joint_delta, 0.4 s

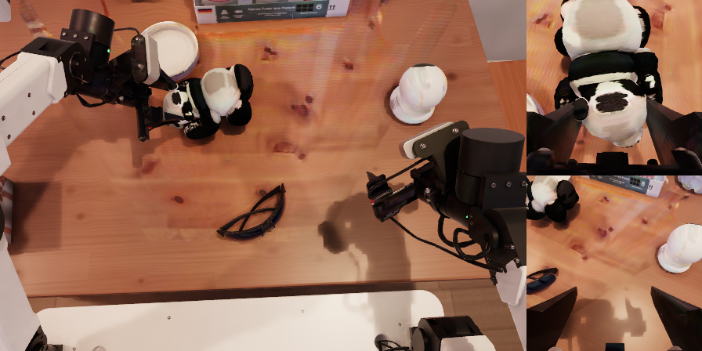R joints 1 55 42 -39 -14 -19, 264 -249 156, 60 29 -75, 43 -90 0, 86. L joints -14 120 88 -40 41 64, 415 93 76, 9 -68 -73, -99 -12 -1, 55. Camera 40 -50 789, 32 0 -95, -3 -100 -1

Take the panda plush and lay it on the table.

R611808774419425321501 L416650807237537646459
